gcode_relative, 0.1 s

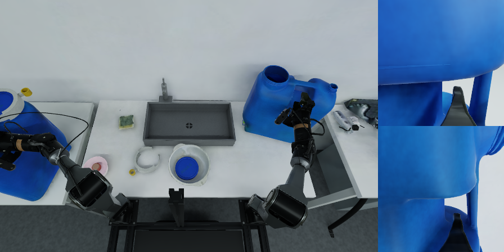R 379 -453 358, 97 -23 0, 0 -1 100, 54. L 174 710 372, 6 100 -1, 1 1 100, 55. Camera -129 21 996, 51 -2 -86, 0 -100 2

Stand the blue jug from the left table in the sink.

T1 G91 G1 X-7.5 Y11.7 Z1.5 A5.2 B-1.1 C-1.0 S54.1
T2 G91 G1 X0.9 Y5.7 Z-0.1 A0.2 B-0.1 C-0.1 S53.7
